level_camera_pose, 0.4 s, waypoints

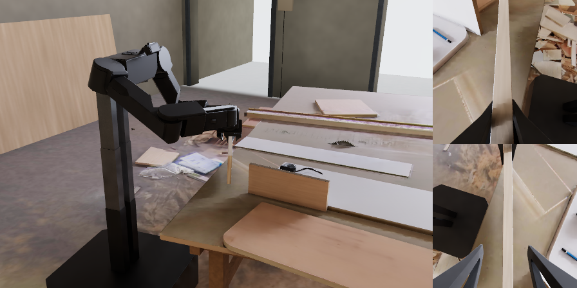R 54 624 1777, 2 82 58, 100 1 -4, 54. L 64 699 1970, -4 57 -82, -100 -2 4, 17. Camera 829, 0 34 94, 100 0 0
R514656694502582558600501496054 L516675743496557418400498504017

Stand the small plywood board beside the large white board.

R514672700502582558600501496055 L516674743496557418400498504000
